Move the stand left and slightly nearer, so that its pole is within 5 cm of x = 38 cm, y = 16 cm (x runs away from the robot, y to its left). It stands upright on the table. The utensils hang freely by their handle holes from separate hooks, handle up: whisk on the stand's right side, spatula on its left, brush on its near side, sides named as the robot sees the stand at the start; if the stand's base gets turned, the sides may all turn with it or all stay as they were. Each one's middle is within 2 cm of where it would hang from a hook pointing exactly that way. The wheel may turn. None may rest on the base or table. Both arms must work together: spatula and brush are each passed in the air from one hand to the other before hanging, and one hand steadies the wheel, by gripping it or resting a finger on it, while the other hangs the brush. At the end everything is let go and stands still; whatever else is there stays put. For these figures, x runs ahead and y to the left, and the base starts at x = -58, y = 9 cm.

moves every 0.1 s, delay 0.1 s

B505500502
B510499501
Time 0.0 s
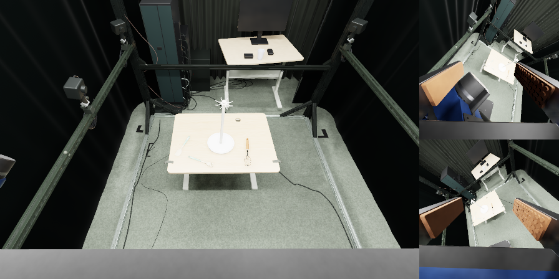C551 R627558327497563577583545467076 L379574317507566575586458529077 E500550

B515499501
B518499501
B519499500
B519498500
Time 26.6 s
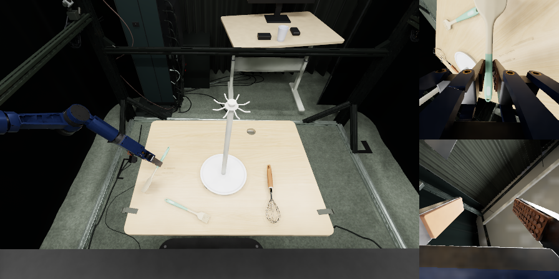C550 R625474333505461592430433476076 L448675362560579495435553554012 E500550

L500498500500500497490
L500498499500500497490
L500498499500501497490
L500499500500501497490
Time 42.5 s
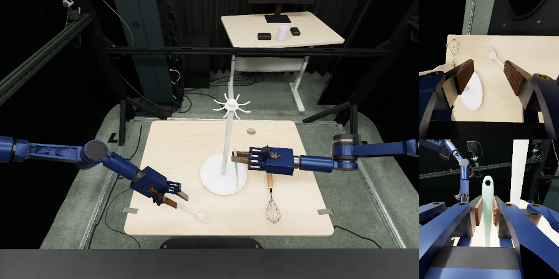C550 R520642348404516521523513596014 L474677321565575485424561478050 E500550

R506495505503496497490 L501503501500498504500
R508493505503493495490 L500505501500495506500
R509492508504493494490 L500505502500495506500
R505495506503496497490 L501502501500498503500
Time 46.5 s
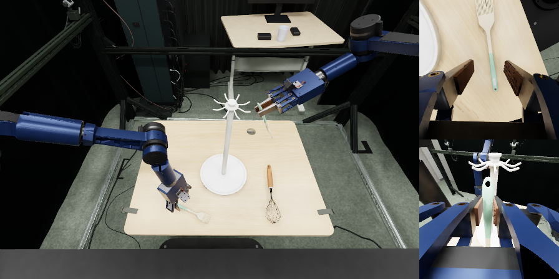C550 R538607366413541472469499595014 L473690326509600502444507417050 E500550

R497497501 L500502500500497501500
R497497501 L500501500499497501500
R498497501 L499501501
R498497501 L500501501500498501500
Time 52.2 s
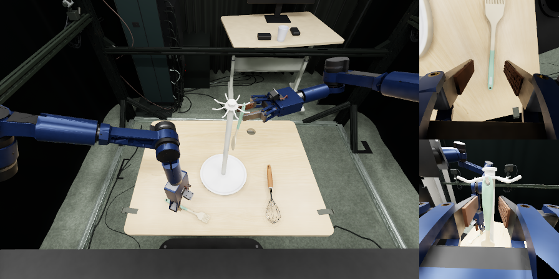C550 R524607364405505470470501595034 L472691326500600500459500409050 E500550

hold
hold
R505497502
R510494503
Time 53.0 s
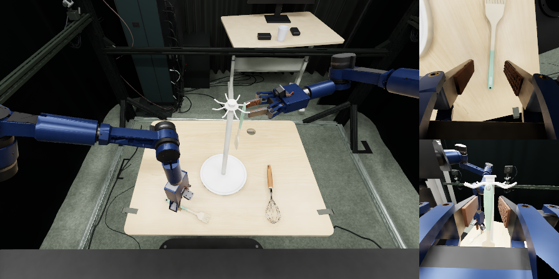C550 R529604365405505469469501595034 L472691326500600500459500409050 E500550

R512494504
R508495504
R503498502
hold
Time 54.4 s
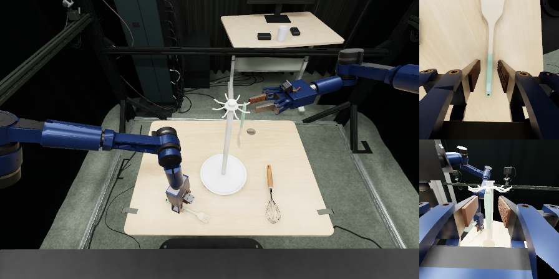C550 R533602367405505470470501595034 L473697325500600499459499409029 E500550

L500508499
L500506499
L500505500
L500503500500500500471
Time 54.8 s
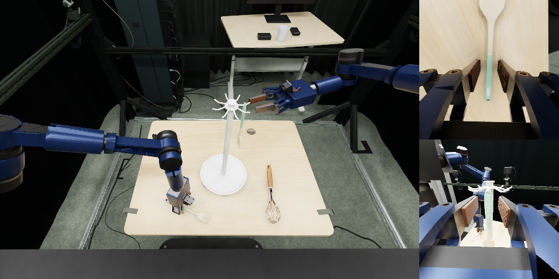C550 R533602367405505470470501595034 L473700325500600499459499409029 E500550

L500501500500500500471
L500499499500500500482
L500498500500500500491
L499499501500500500491
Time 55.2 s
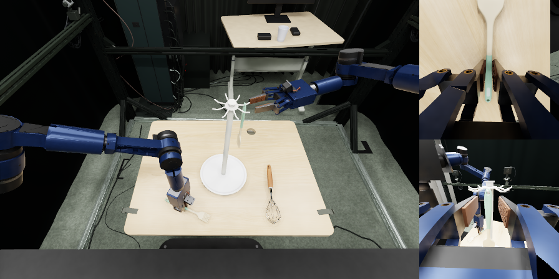C550 R533602367405505470470501595034 L473700325500600499458499409010 E500550

L500500500500500500491
L500497500
L500493500
L501490500499507496491
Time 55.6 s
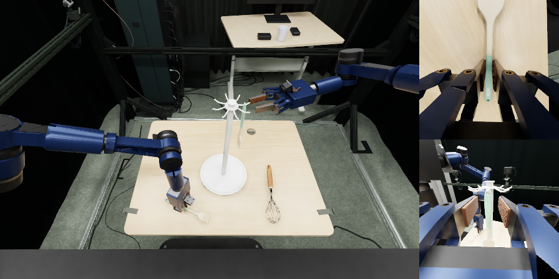C550 R533602367405505470470501595034 L473698325500600499458499409010 E500550

L501490500498514492491
L499490502498514490491
L499489502498514490491
L499489502498513490491
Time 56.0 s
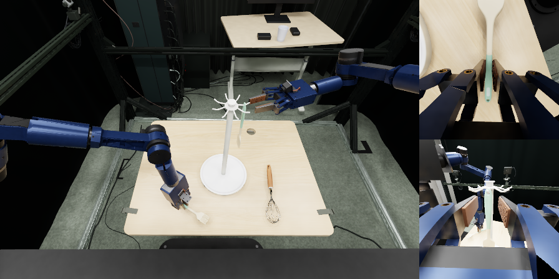C550 R533602367405505470470501595034 L474693325513599495439504421010 E500550

L500489502498512489491
L500488503499512488491
L501488503499512487491
L500488502499511486491
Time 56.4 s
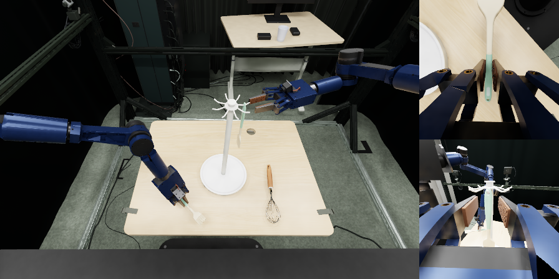C550 R533602367405505470470501595034 L475689326528596489427514433010 E500550

L500488502499509486491
L500488502499509486491
L502487501500508485491
L502487501501507485491
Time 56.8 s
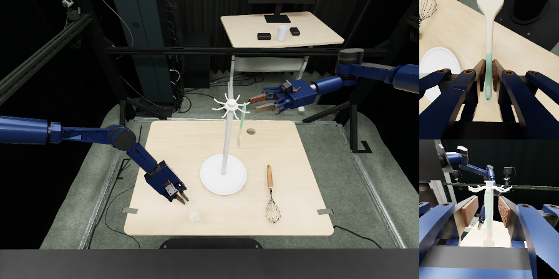C550 R533602367405505470470501595034 L477682326548586482422533447010 E500550

L501488500501507485491
L500494500500503492491
L501494500501502492491
L504488499503504486491
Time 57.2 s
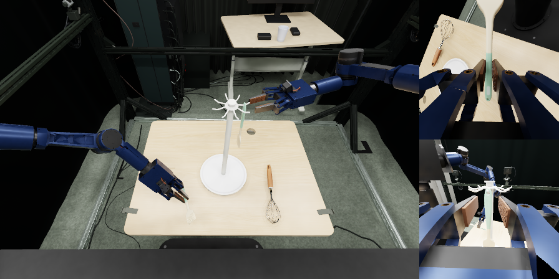C550 R533602367405505470470501595034 L478677326561577479425547455010 E500550

L500493499501502491491
L500494498502501491491
L504489497505503486491
L501494497502501491491
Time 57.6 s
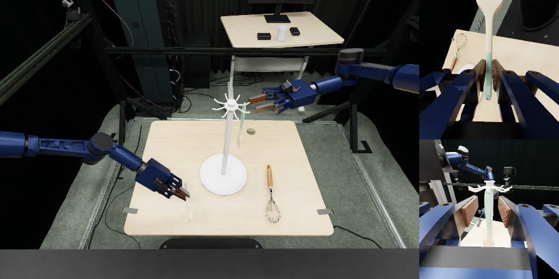C550 R533602367405505470470501595034 L479673325573565480433563461010 E500550

L501494497503501491491
L504489497506502486491
L502494497502501492491
L502494496504500492491
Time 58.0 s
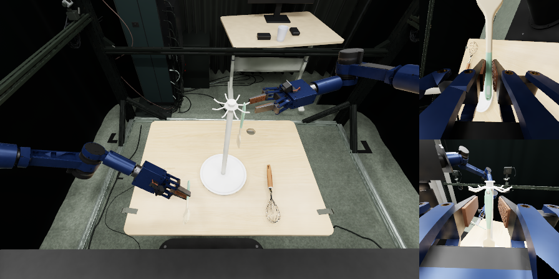C550 R533602367405505470470501595034 L480670324581555481442574465010 E500550

L504489495508501486491
L503490492508500485491
L504490493509500486491
L504490492510500486491
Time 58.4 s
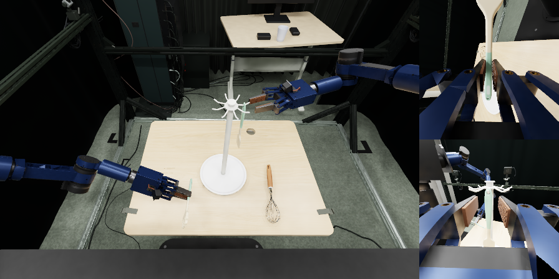C550 R533602367405505470470501595034 L482665322591539487459589479010 E500550

L504491492511500487491
L504492492511499488491
L503492492512499488491
L503492492513499488491
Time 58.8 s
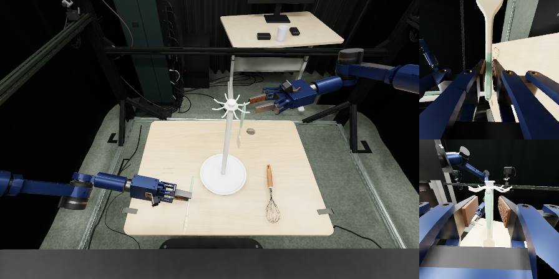C550 R533602367405505470470501595034 L483660319597522492477597497010 E500550

L503493492513499489491
L503492492514499490491
L503492493514498491491
L502492495514498491491
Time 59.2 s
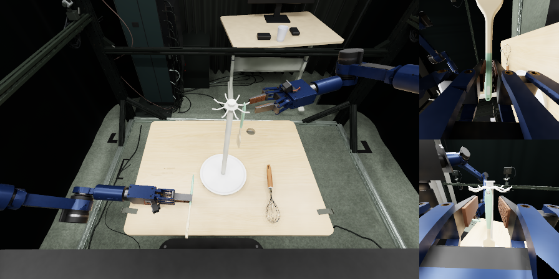C550 R533602367405505470470501595034 L484656316600508497493598519010 E500550

L501491496515499492491
L501496498509499496491
hold
hold
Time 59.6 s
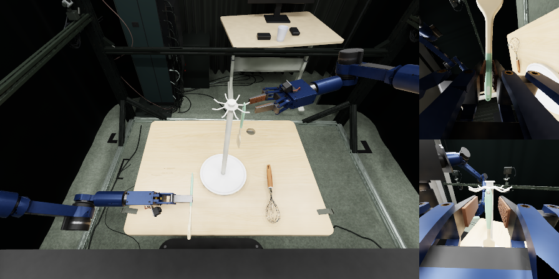C550 R533602367405505470470501595034 L485654315600501499499595532010 E500550

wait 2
R504520492495502499500
R511560470485506495500
R517587448477508492500
R516569452481506494500
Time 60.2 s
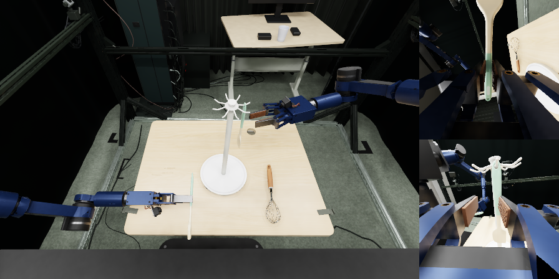C550 R536623356403506476477521595034 L485654315600501499499595532010 E500550

R508529476491503498500
R503506495
hold
hold
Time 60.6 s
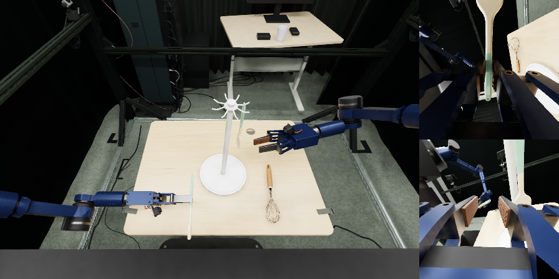C550 R538630349403506478480529594034 L485654315600501499499595532010 E500550

hold
R493503498497501500500
R475511493488504500500
R455521485476507499500
R441528474467509499500
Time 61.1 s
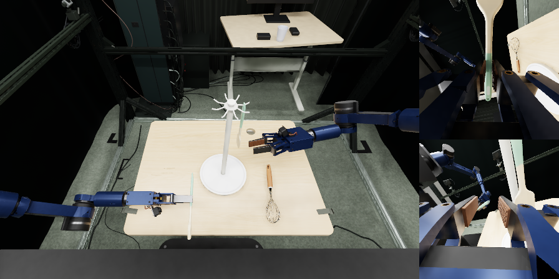C550 R528635348401503484487546588034 L485654315600501499499595532010 E500550

R435530466462510500500
R437530461459509499500
R444527459461508498500
R456520464469506499500
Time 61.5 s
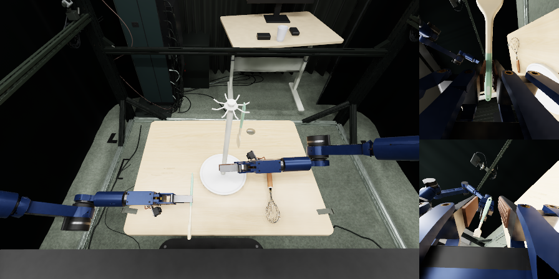C550 R505646335400500496498584554034 L485654315600501499499595532010 E500550

R474512476481503500500
R490505489493501500500
R498501498
hold
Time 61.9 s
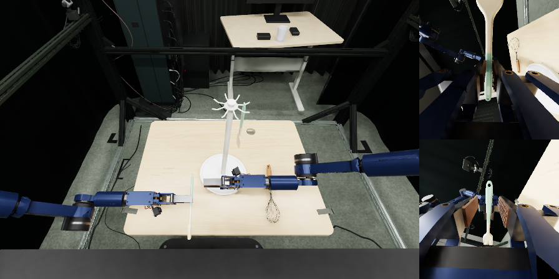C550 R495650326400499500500595532034 L485654315600501499499595532010 E500550

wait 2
R487501500
R463501498
R459500497499500501500
R478498496
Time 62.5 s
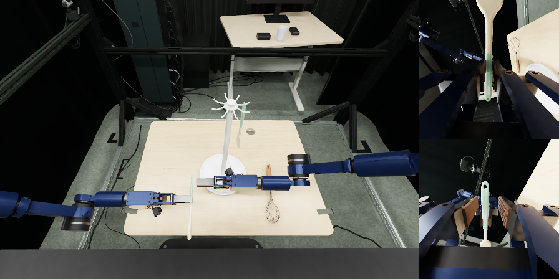C550 R484650326400499500499595531034 L485654315600501499499595532010 E500550

R494499498
hold
hold
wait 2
R500501500500500500465
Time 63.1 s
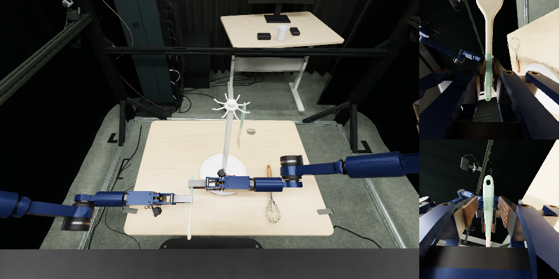C550 R483650325400499500499595531034 L485654315600501499499595532010 E500550

R500501500500500499465
R500500500500500500477
R500500500500500500488
R500501500500500500488
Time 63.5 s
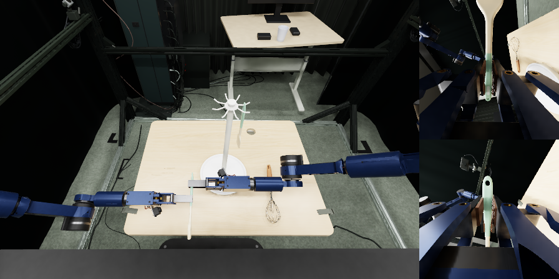C550 R483650326400499501499595531013 L485654315600501500499595532010 E500550

R500500500500500500488
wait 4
L500500500500500500515
L500500500500500500515
L500500500500500500513
hold
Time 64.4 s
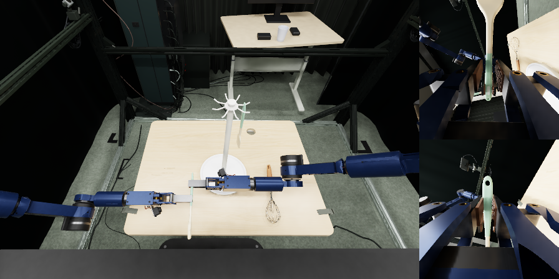C550 R483650326400499501500595531013 L485654315600501500499595532023 E500550

hold
hold
hold
L497501500500500500540
L494501500500500500540
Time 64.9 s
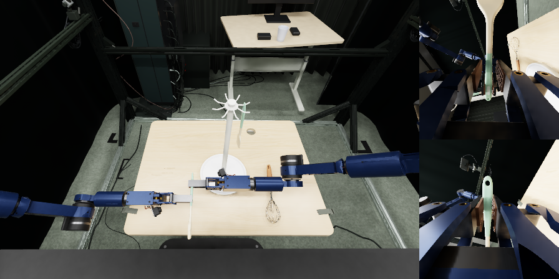C550 R483650326400499501500595531013 L485654315600501500500595532035 E500550

L494501500500500500540
L494501500500500500521
L495500500500500500509
L493496500
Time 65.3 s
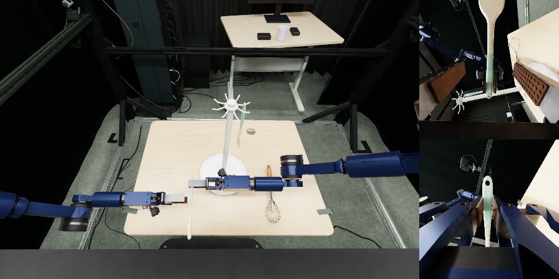C550 R483650326400499501500595531013 L483654315600500500500595532075 E500550

L491492500
L490490500
L494495500
hold
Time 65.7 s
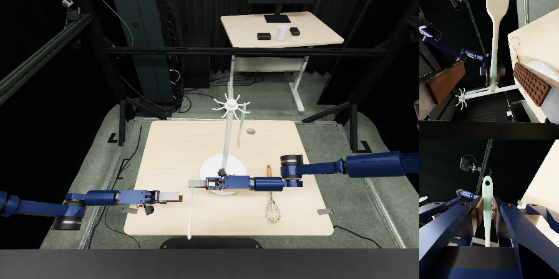C550 R483650326400499501500595531013 L479651315600501500499595532075 E500550

hold
hold
L500497502500501500500
L498487506501504502500
L495475512504508505500
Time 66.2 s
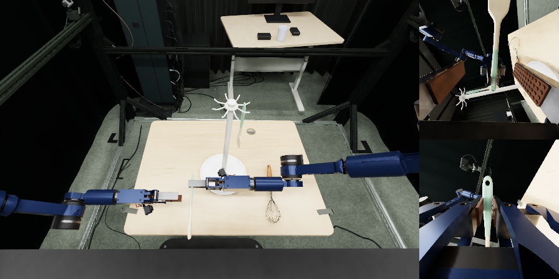C550 R483650326400499501500595531013 L479648315600502497499595532075 E500550

L492465517507510507500
L490456520509510509500
L487450522511510512500
L484446522512508515500
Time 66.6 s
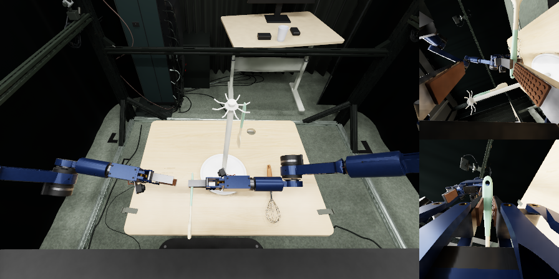C550 R483651326400499501500595531013 L475631323597517483492590542075 E500550

L482444522514505516500
L482444521515502515500
L482446520516499514500
L483450518516496512500
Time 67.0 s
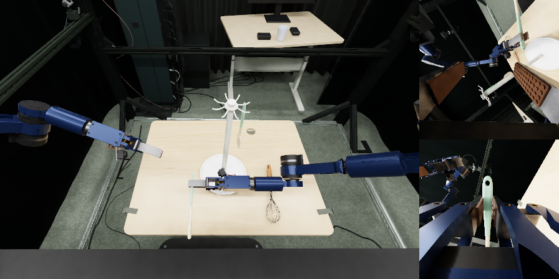C550 R483651326400499501500595531013 L467608331590542485474576559075 E500550

L485455516514495510500
L488462513512495507500
L491471509510495505500
L494483505506497503500
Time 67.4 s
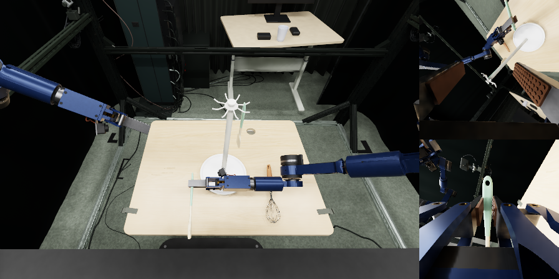C550 R483651326400499501500595531013 L462592336584554500461562568075 E500550

L498493502
hold
hold
hold
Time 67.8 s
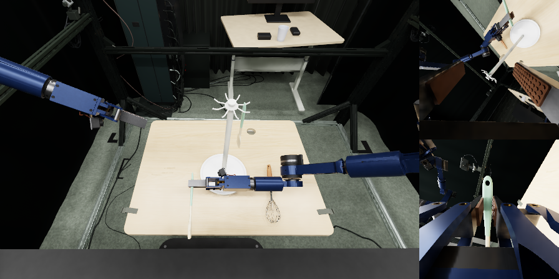C550 R483651326400499501500595531013 L462590337584554502460560570075 E500550

hold
L501501501
L504502502499501501500
L508503502497502502500
L512503504497504504500
L515504506496505505500
L520505507496505507500
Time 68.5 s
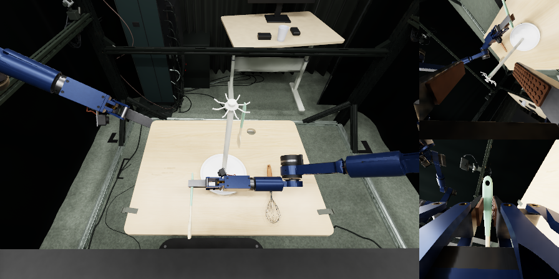C550 R483651326400499501500595531013 L466592338581559495460561568075 E500550

L523507509496504509500
L526507511497504511500
L529507512497503513500
L532506514498501514500
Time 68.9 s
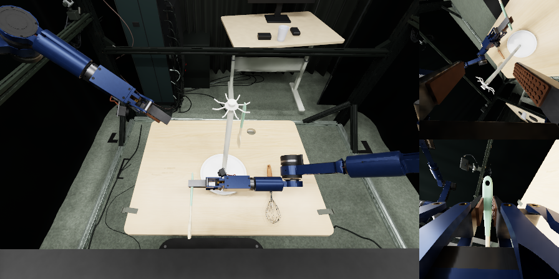C550 R483651326400499501500595531013 L476595343570571488452558566075 E500550

L534505515499500515500
L535503516501498517500
L537501516503495517500
L537498516504494517500
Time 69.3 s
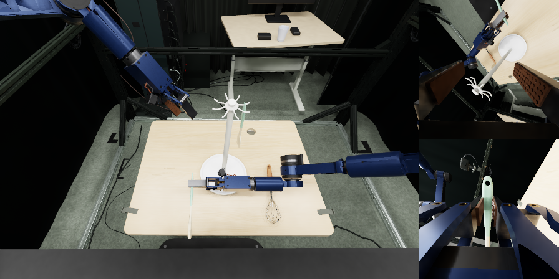C550 R483651326400499501500595531013 L490597350551586491436545562075 E500550

L536495515506492516500
L536492513508490515500
L534490510509489514500
L532489508509489512500
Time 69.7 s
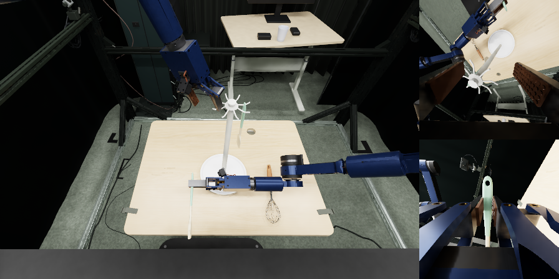C550 R483651326400499501500595531013 L503594357529595506418522553075 E500550

L528488506510489510500
L525488504510489508500
L521488502509491506500
L516490500507493504500
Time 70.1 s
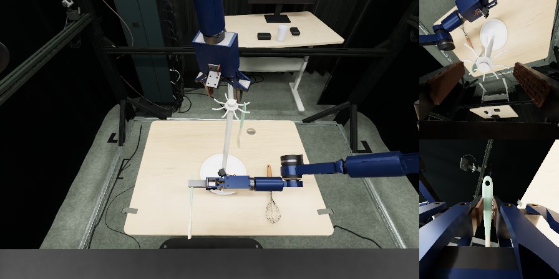C550 R483651326400499501500595531013 L513588359515596523409505540075 E500550

L512493500506494503500
L507496500504496502500
L503499499
hold
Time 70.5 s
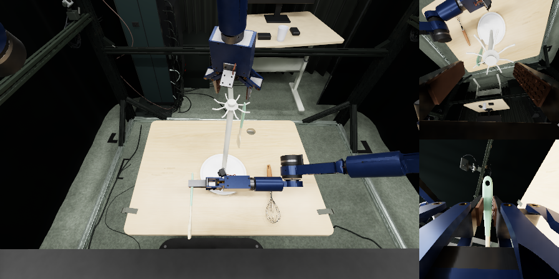C550 R483651326400499501500595531013 L516586359511595530406500535075 E500550

hold
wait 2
L500506502500500500467
L500512504500500500467
L499514505500500500476
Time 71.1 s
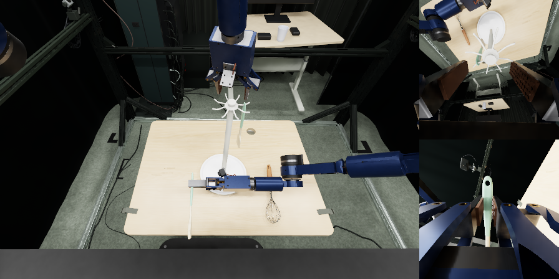C550 R483651326400499501500595531013 L516588360511595530406500534046 E500550

L499510504
L501511503
L502513503
L501513503
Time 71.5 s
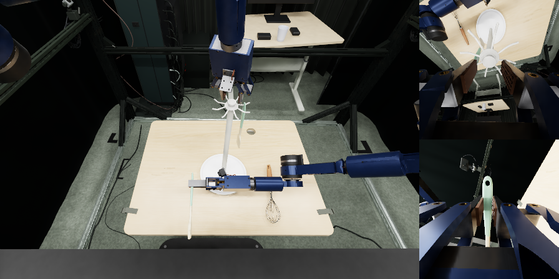C550 R483651326400499501500595531013 L516593362511595530406500535040 E500550

L501511503
L501510503
L501506501499500500460
L500502500499500500460
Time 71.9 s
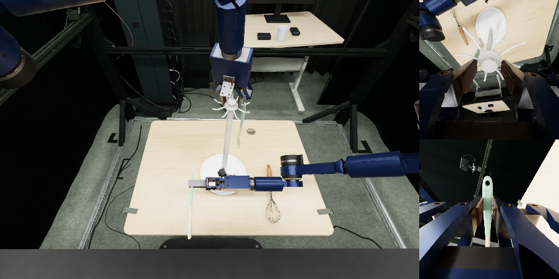C550 R483651326400499501500595531013 L517596363511595530406500534029 E500550

L500500499500501500471
L500499499500501500472
L500500500500500500472
L500498500
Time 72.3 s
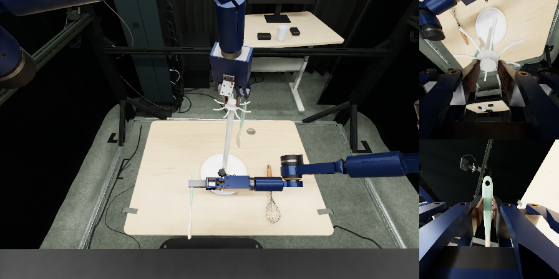C550 R483651326400499501500595531013 L517595363511595530407500535026 E500550

L500496500500500500475
L498492500500500500475
L496489499500500500475
L492491498
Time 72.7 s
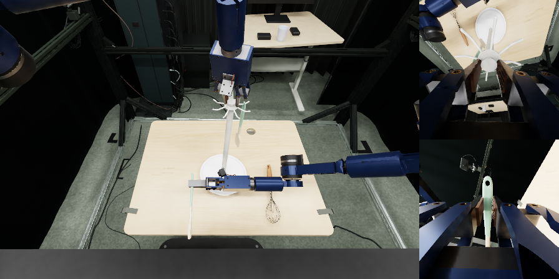C550 R483651326400499501500595531013 L516593362511595529406500535026 E500550

L488494498
L487496498
L487497498
L486498497
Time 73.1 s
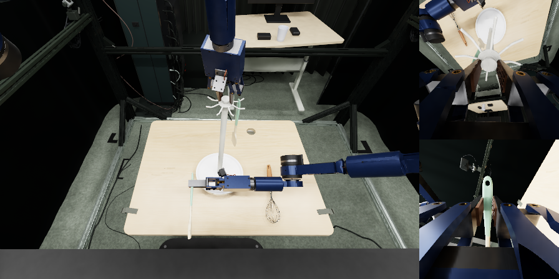C550 R483651326400499501500595531013 L510591361510595529406499535026 E500550

L486499498
L486499498
L487499498
L487499498
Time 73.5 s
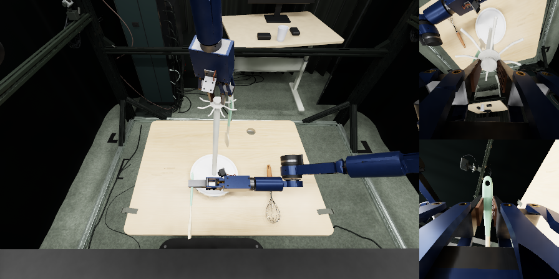C550 R483651326400499501500595531013 L505591360510595529406500535026 E500550

L486499497
L486499498
L486500498
L486500498
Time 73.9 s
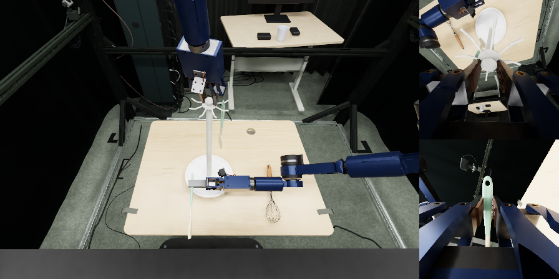C550 R483651326400499501500595531013 L499591359511595529406500535026 E500550

L487500498
L487500498
L486500497
L486500498
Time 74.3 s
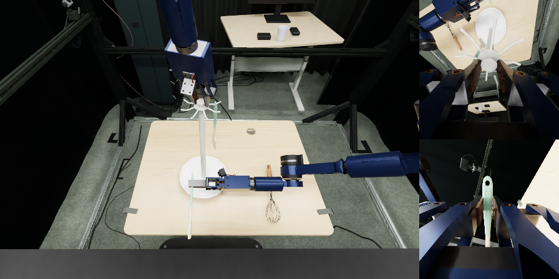C550 R483651326400499501500595531013 L493591357511595529406500535026 E500550

L486500498
L487500498
L487501498
L486501497
